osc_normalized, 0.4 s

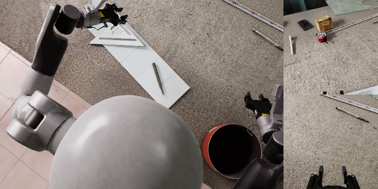R 456 -287 138, 67 27 -69, 41 -91 4, 41. L 461 331 143, 71 -30 -63, -42 -91 -3, 29. Camera 113 9 1023, 13 8 -99, 54 -84 0

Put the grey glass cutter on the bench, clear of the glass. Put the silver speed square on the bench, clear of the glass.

[-0.055, 0.297, -0.049, -0.122, 0.177, 0.217, -0.15, 0.018, -0.018, -0.087, 0.166, 0.084, -0.416, 0.36]
